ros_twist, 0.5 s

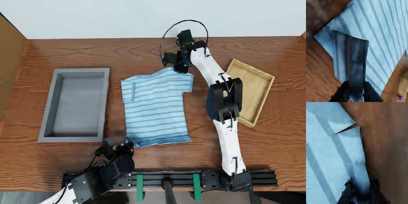R 544 -66 28, 25 21 -94, 96 -18 21, 12. L 137 148 80, 64 -28 -71, 60 -39 70, 12. Camera 64 35 799, 35 3 -94, 1 -100 -3

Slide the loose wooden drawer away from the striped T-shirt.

right_twist: {linear: {x: 0.000, y: 0.000, z: -0.002}, angular: {x: 0.01, y: 0.00, z: 0.00}}
right_gripper: {position: 0.000}
left_twist: {linear: {x: -0.003, y: 0.003, z: -0.004}, angular: {x: 0.03, y: 0.01, z: -0.01}}
left_gripper: {position: 0.000}
